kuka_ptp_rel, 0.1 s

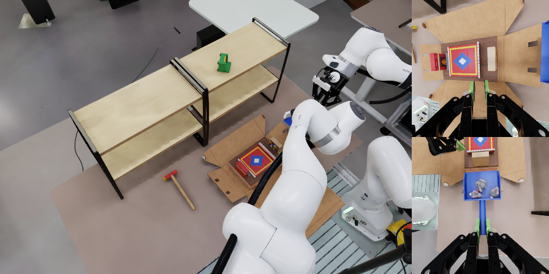R joints 61 -77 -67 -140 -36 99 -68, 375 -445 149, -2 54 -84, 100 3 0, 15. L joints -75 35 4 -73 22 97 -74, 305 -209 117, 34 28 -90, 3 -96 -29, 24. Camera 9 392 1150, 44 -32 -84, -60 -80 0

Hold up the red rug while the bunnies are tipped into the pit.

R: GRIP(0.0)
L: PTP_REL {A1 0.28, A2 0.06, A3 0.01, A4 -1.10, A5 0.15, A6 1.19, A7 -0.20}
L: GRIP(23.8)
